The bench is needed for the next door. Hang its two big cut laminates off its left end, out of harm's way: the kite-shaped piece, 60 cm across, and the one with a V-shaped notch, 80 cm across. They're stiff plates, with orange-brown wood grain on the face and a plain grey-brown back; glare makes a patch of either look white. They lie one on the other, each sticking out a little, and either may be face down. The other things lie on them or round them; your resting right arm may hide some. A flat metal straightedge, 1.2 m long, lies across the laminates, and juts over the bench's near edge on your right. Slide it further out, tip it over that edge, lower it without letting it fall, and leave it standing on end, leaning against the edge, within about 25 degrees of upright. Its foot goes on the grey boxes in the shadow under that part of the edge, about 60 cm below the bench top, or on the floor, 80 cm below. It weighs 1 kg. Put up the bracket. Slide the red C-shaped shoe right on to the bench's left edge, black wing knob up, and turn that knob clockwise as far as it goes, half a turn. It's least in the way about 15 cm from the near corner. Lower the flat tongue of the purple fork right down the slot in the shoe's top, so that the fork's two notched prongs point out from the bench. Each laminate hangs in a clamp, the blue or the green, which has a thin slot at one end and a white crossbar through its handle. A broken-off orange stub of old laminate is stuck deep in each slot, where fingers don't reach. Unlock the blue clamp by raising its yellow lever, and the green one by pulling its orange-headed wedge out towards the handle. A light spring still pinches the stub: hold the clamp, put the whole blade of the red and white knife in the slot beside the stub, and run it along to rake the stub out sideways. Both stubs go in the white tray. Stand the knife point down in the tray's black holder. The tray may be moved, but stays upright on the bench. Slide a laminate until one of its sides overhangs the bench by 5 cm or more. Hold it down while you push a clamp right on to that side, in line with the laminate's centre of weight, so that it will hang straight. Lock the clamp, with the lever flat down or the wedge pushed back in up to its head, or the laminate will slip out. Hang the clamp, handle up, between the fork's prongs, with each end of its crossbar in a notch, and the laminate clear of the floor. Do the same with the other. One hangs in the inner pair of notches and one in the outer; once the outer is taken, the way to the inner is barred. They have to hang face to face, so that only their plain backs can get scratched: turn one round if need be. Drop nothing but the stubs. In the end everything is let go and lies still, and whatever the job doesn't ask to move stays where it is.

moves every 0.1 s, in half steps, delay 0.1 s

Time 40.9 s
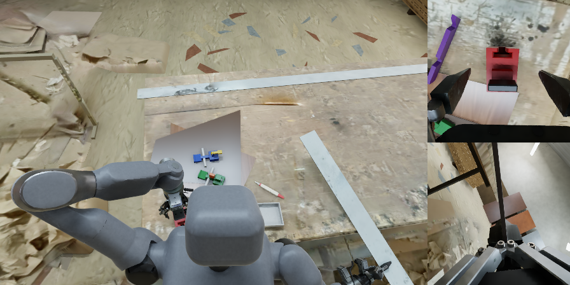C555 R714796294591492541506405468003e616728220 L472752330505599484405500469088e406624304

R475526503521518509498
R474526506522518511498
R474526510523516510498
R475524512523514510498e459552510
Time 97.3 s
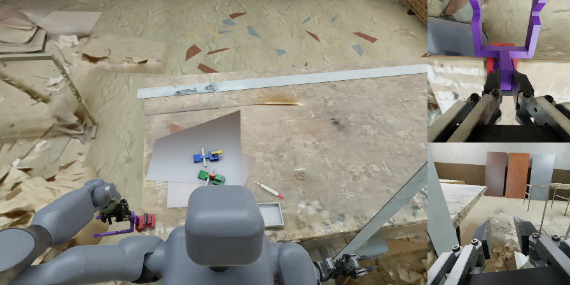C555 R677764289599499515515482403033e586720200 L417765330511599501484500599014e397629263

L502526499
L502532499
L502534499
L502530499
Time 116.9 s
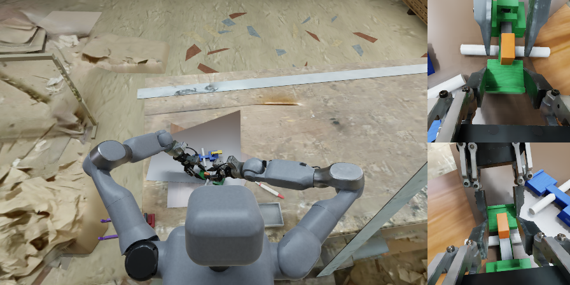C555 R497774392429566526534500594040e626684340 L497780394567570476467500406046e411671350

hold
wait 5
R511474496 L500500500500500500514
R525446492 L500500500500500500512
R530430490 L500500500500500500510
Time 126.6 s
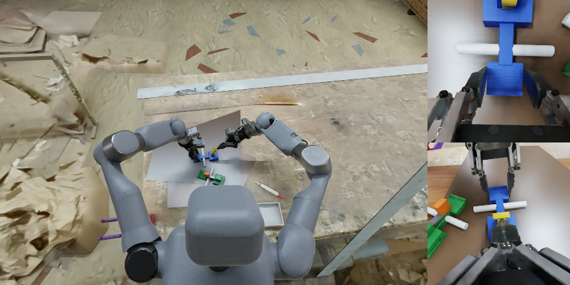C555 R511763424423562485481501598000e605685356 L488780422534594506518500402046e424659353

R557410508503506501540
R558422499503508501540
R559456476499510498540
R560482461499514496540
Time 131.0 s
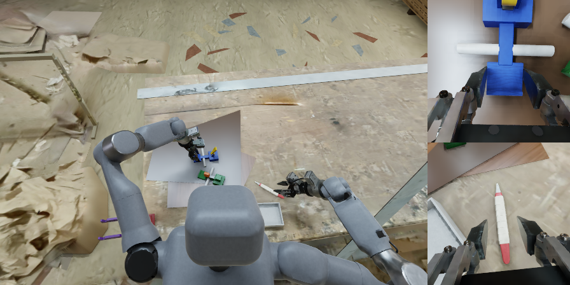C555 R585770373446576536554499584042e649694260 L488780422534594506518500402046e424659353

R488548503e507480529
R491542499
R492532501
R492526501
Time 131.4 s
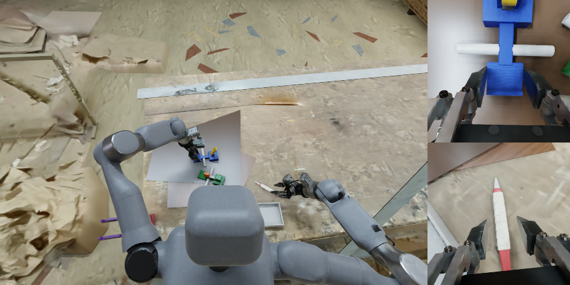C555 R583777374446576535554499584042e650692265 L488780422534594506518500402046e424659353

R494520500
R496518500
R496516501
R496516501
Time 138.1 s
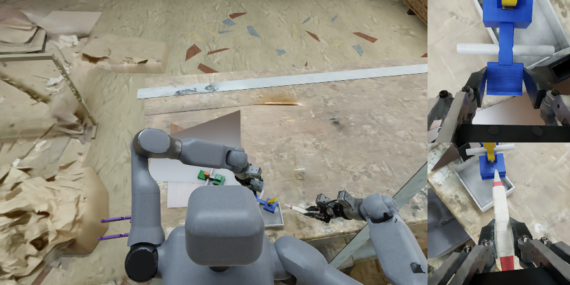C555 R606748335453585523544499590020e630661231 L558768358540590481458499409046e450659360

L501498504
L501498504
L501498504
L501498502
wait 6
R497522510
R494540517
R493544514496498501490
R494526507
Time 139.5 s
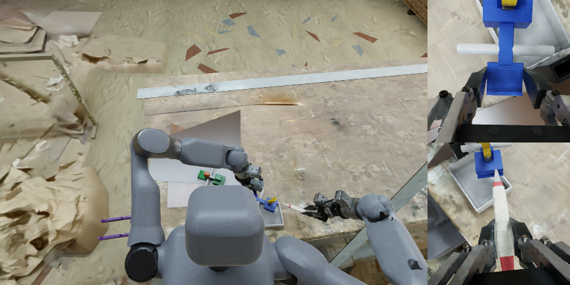C555 R606754337453585523543499590020e632662233 L558768359540590481458500409046e449659360

R499522507
R500522506
R498524505
R500520506
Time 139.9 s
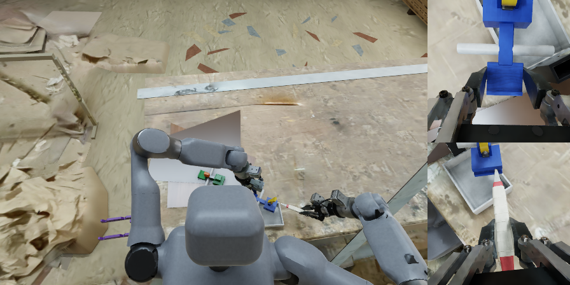C555 R605758339453585523543500590020e635663236 L558768359540590481458500409046e449659360

R500518504
R500516504
R500516504
R500516504
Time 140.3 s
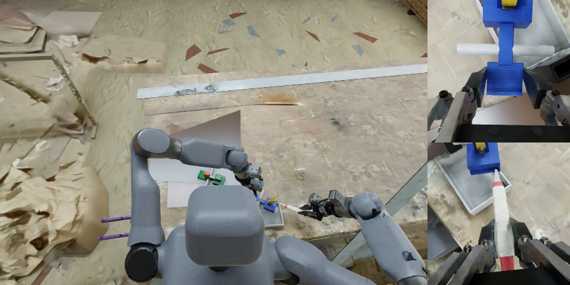C555 R605760340453585523543500590020e636664238 L558768359540590481458500409046e449659360

R501510502
R500506500
hold
hold
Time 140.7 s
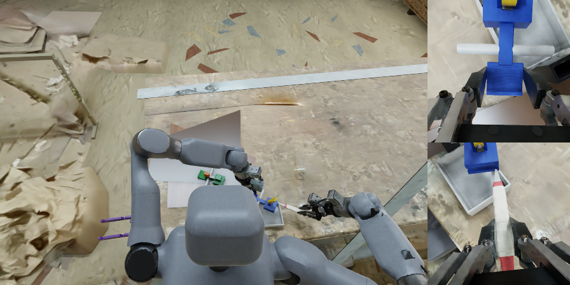C555 R605762341453585522543500590020e637664239 L558768359540590481458500409046e449659360

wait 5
R496502501
R493504503
R487504505
R483504505
R479502506
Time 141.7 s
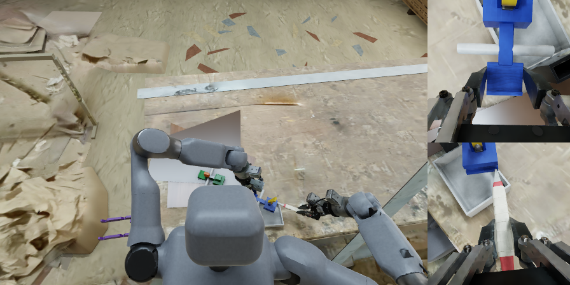C555 R603763342453585522544500590020e638665240 L558768359540590481458500409046e449659360

R480500508
R481500507
R481500506
R483500507
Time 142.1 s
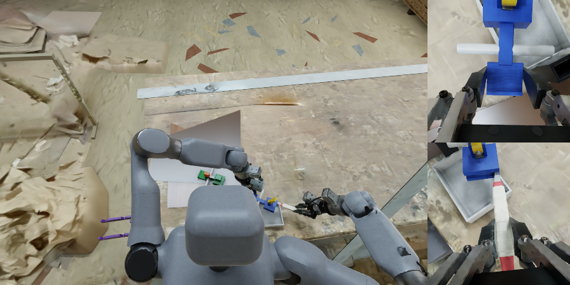C555 R600763343453586522544500590020e639666242 L558768359540590481458500409046e449659360

R483500507
R485500506
R490500502
R494498500
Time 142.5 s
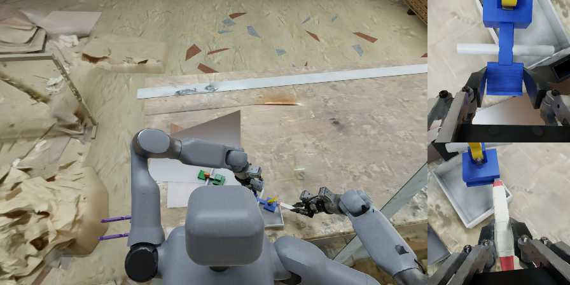C555 R598763344453585522543500590020e639666242 L558768359540590481458500409046e449659360

R496498500
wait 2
R492498490
R489498478
R487500473
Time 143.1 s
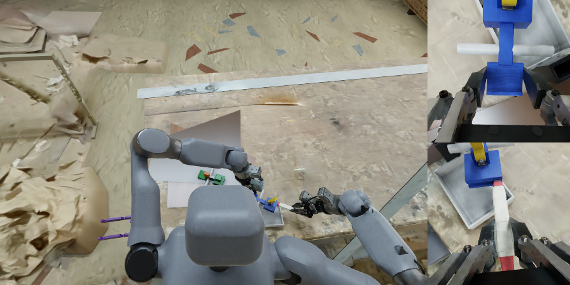C555 R597763342453586523544500590020e638665241 L558768358540590481458500409046e449659360

R484500472
R482500471
R483500468 L501500504
R481500469 L502500506
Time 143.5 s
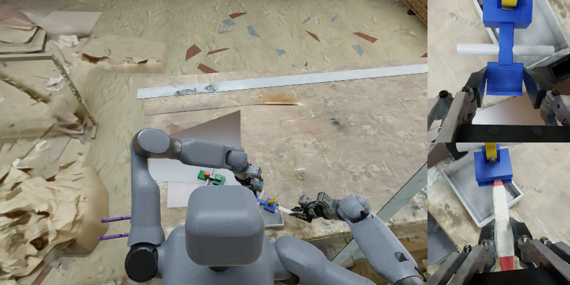C555 R595763337454586523544500590020e635663237 L558768358540590480457499410046e449659360

R482498471 L500500504
R487498473
R487500473
R510496470
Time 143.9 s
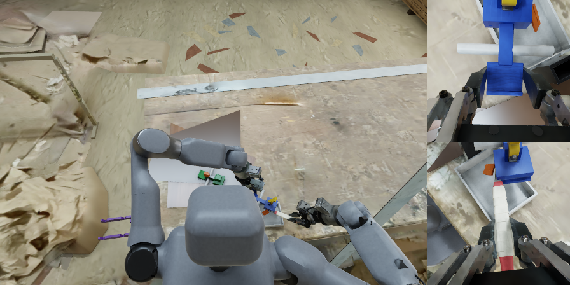C555 R592763332453585522543500590020e631661232 L558768359540590481458500409046e449659360

R532492468
R554472489
R563454512e494488500
R566432541e508492514
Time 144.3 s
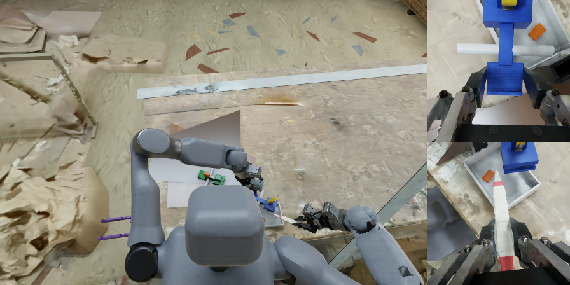C555 R599758329452585522543501590020e629659230 L558768359540590481458500409046e449659360

R568422551500502496490
R542450539
R516482517
hold
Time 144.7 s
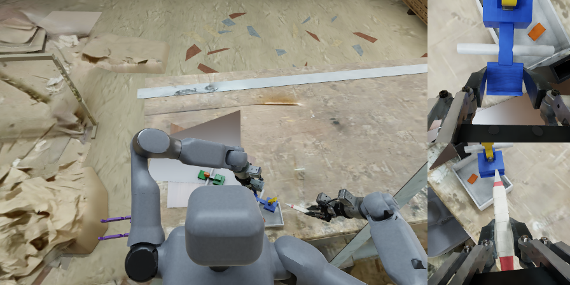C555 R608748335454586522544500590020e630658232 L558768359540590481458500409046e449659360

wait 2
L501492530
L500486558500498500490
L504484574503494501490
L503496572503490503490
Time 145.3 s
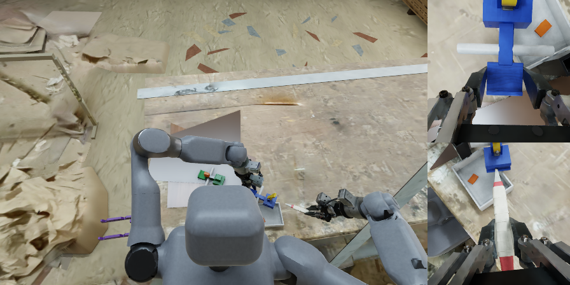C555 R608748335454586522544500590020e630658232 L558766367540590481459499409046e450659360

L504508574503488503490e510520509
L501514573503488503490e509528512
L504514569501488502490
L505514567501488504490
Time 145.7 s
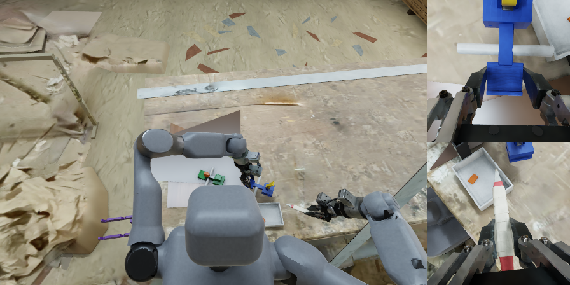C555 R608748335454586522544500590020e630658232 L558768380539591485465500406046e452662361

L501516566501488504490
L501526540501494502490
L502534521
L502534506e500536511
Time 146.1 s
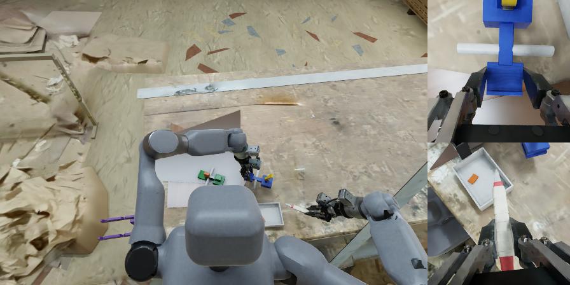C555 R608748335454586522544500590020e630658232 L557773388537592488470500405046e455666363

L502526506e495534509
L506518504
L504514505
L504508505
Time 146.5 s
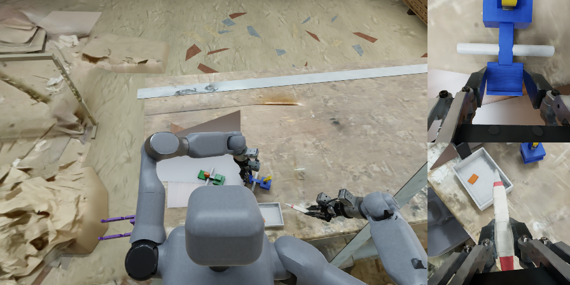C555 R608748335454586522544500590020e630658232 L557778389537592488470499405046e455671364

L503510503
L503514503
L501516504e495524504
L501512504e493524505
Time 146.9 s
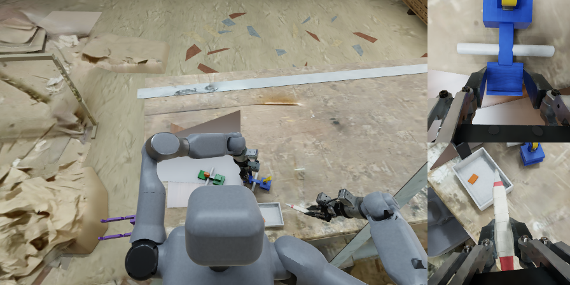C555 R608748335454586522544500590020e630658232 L557780389537592488469500405046e455673365

L504504500500498500517
L503504501500498500517
L502502499500498500515
L502502499500500500506
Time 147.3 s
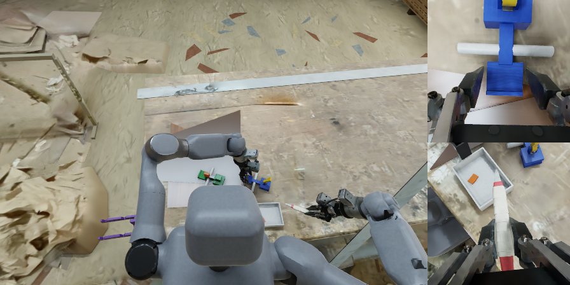C555 R608748335454586522544500590020e630658232 L557781390537592489471500404061e455674365

hold
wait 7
L493452503
L485404506
L471390514502498499507
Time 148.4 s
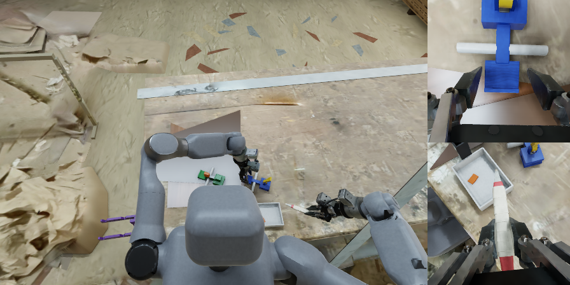C555 R608748335454586522544500590020e630658232 L556772390537592488470499404061e452671364

L456410509502500499507
L439454505500502500505
L432482503
L425500502
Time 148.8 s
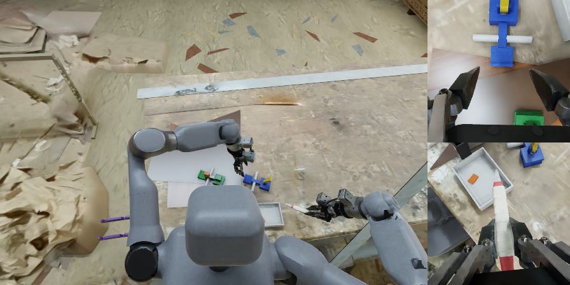C555 R608748335454586522544500590020e630658232 L545761392537592488470500405067e444662360

L452500500501502502500
L454502499e476482488
L440502500
L421504508501500504500
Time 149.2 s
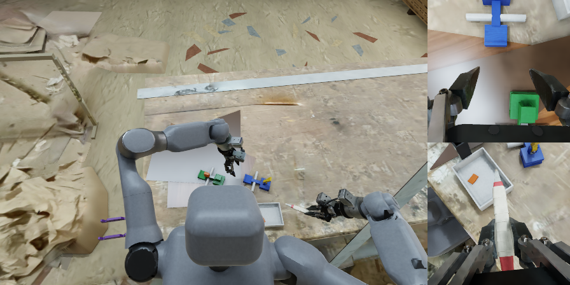C555 R608748335454586522544500590020e630658232 L534761393537592488469500405067e436660358

L447504502
L452502498
L438502501
L423502507499502503500
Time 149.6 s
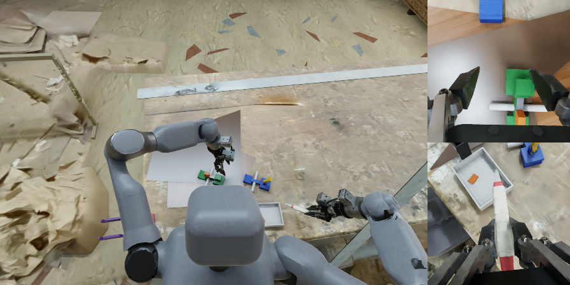C555 R608748335454586522544500590020e630658232 L521761394536593489469501405067e428658354

L449502501
L451502502
L438502501
L427504505501500502500
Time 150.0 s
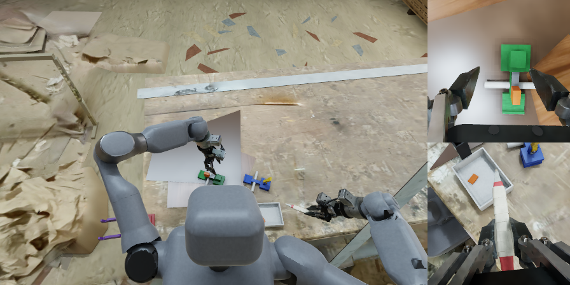C555 R608748335454586522544500590020e630658232 L509762395535593488467500405067e421657351

L449502501
L461500498
L461500500
L462502502
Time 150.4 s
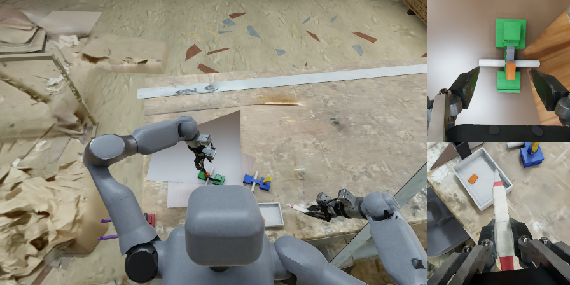C555 R608748335454586522544500590020e630658232 L500762396534593488467500406067e415657348

L470502501501502502500
L476500499
L482500498
L483500500
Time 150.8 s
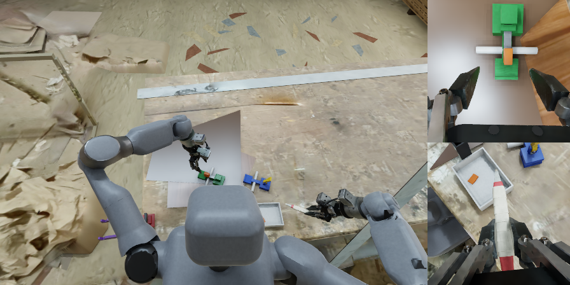C555 R608748335454586522544500590020e630658232 L495762397533594488466500406067e412657346

L485502500
L483500500
L483500500
L489500500
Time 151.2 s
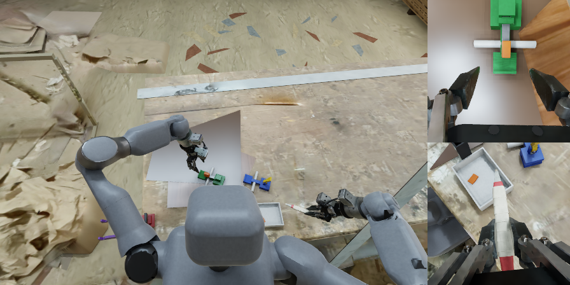C555 R608748335454586522544500590020e630658232 L492762397533594488466500406067e411657345

L495500498
hold
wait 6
L507528497
L515552494
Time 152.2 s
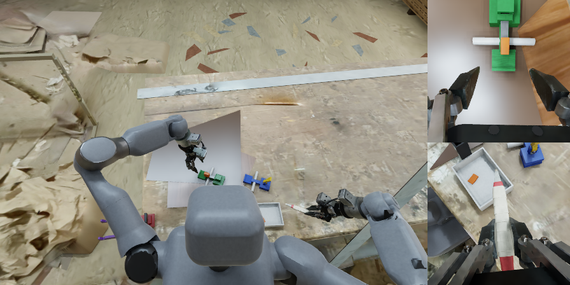C555 R608748335454586522544500590020e630658232 L492763397534594489466501406067e410658345

L515554488
L513542489
L510534494
L510532492498498501500
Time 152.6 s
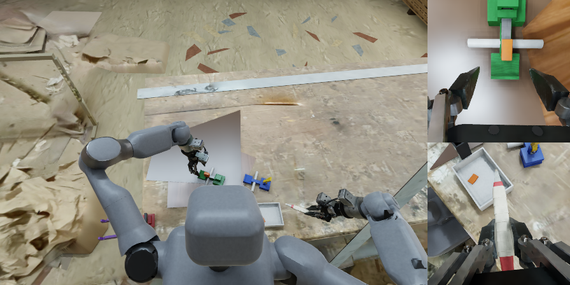C555 R608748335454586522544500590020e630658232 L494773395533594488466501406067e412661348

L509526494
L509520496
L507518497
L506516498
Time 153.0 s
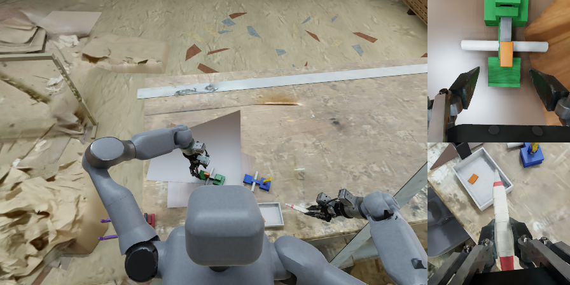C555 R608748335454586522544500590020e630658232 L496777394533594488467500406067e413664349

L504516499
L506516500
L506516500
L503508501
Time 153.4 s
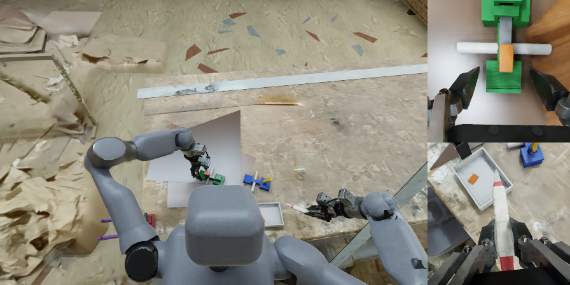C555 R608748335454586522544500590020e630658232 L497780394533593488467500406067e414665350

L499504503
L500502504
L500500504
L500500504
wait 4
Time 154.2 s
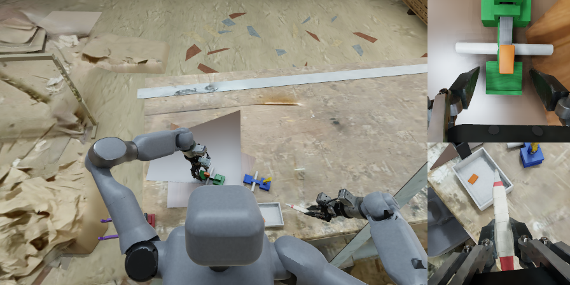C555 R608748335454586522544500590020e630658232 L496780394533594488467500406067e414665350

hold
hold
L500500500500500500460
L500500500500500500460
L500500500500500500460
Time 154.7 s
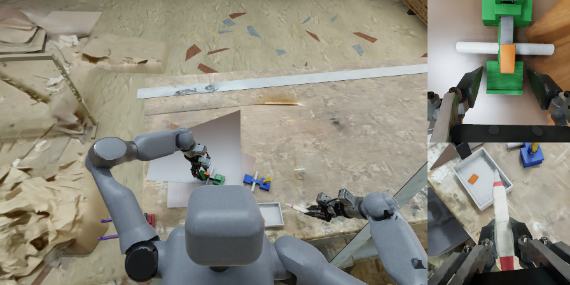C555 R608748335454586522544500590020e630658232 L496780394533594488467500406046e414665350

L500500500500500500460
L500500500500500500460
L500500500500500500460
hold
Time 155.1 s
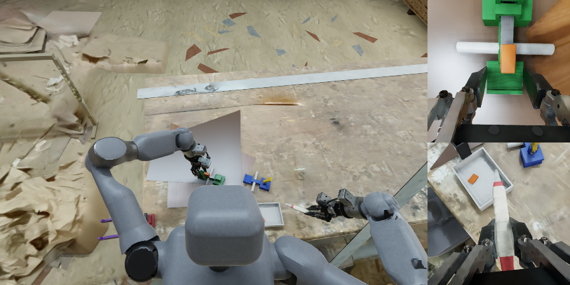C555 R608748335454586522544500590020e630658232 L496780394533594488467500406046e414664350

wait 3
L500458500
L500414500
L514394499
L525404492
L542434477501504497490
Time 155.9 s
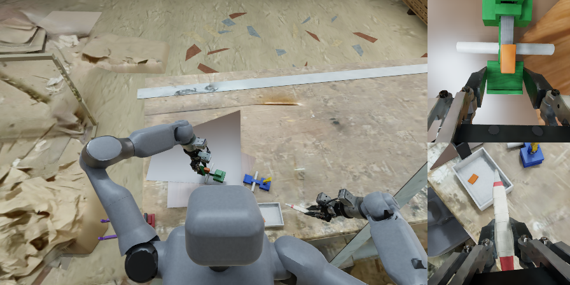C555 R608748335454586522544500590020e630658232 L498763393533594488468499405046e413658347

L557456471500504496490
L545476471
L545488473499504498490
L558494468499504496490
